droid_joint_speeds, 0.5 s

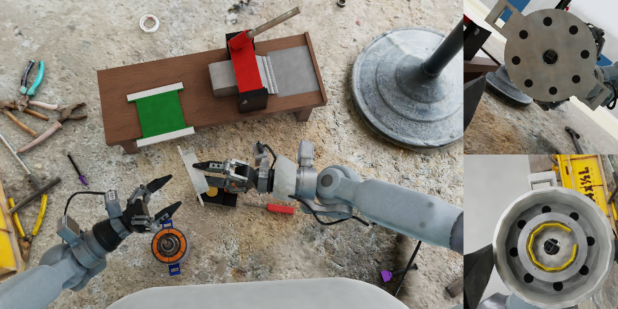R joints -30 48 -56 80 122 -24 -39, 353 66 269, 17 99 -4, -9 -3 -100, 86. L joints 59 -42 32 -69 -93 -31 69, 326 111 258, 49 -85 20, -72 -26 65, 101. Camera 104 7 1197, 29 -2 -96, -5 -100 0

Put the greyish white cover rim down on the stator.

[0.00, 0.00, 0.00, 0.00, 0.00, 0.00, 0.00, 0.55, -0.01, -0.01, 0.00, -0.03, 0.03, 0.00, -0.05, 0.00]
